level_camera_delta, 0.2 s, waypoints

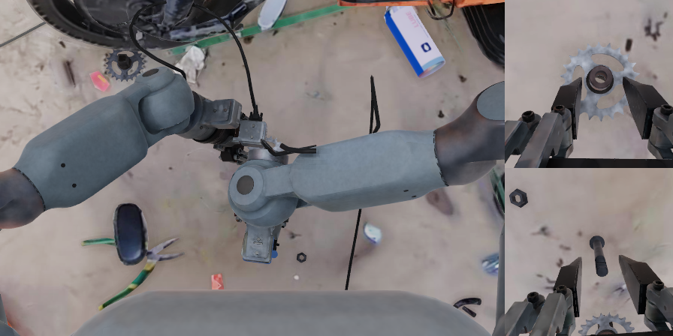R 17 1117 135, 0 100 0, -99 0 14, 35. L 18 1128 268, 53 85 -6, -12 0 -99, 36. Camera 1189, 0 98 20, 100 0 0

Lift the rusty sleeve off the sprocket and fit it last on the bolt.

R500500500500500500501 L507516499500500500494
